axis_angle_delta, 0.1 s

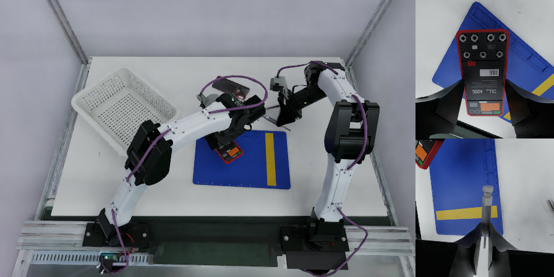R 384 -219 89, -8 72 -69, 93 -20 -32, 14. L 305 -16 96, 40 26 -88, 57 -82 2, 72. Camera -157 15 946, 48 1 -88, 2 -100 -1

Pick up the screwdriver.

right position: 0.0 0.0 0.0; gripper: 0.0
left position: -1.2 -0.9 -2.6; rotation: 0.40 -0.76 0.52 2.2; gripper: 6.0
